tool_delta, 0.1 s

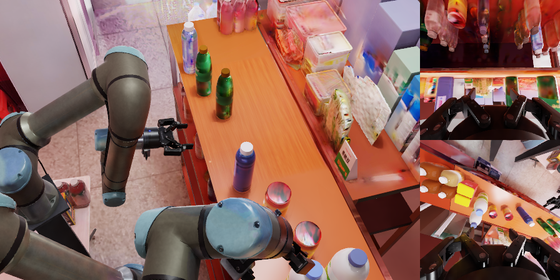R 148 734 302, 37 87 31, -62 -2 78, 88. L -70 1113 840, 95 23 24, -24 0 97, 87. Camera 1539, 0 80 59, 100 0 0

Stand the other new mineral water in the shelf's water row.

L474457492500499500501
